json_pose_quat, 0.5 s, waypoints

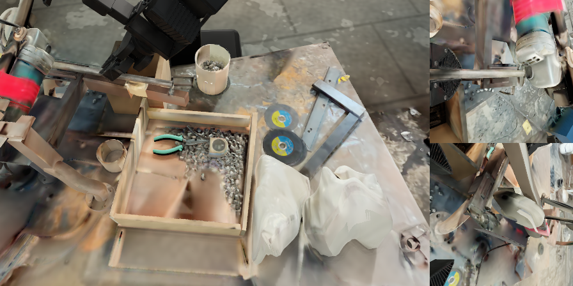R 274 -329 243, 79 23 -56, 28 -96 2, 108. L 407 -116 211, -14 -69 -71, -98 21 -1, 15. Camera 861 120 747, -45 1 -89, 1 100 0
{"right": {"position": [0.274, -0.329, 0.243], "rotation": [0.060, -0.874, -0.130, -0.463], "gripper": 0.108}, "left": {"position": [0.407, -0.116, 0.211], "rotation": [0.295, 0.581, -0.718, 0.243], "gripper": 0.015}}

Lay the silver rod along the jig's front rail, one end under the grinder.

{"left": {"position": [0.406, -0.116, 0.205], "rotation": [0.298, 0.581, -0.719, 0.240], "gripper": 0.034}}
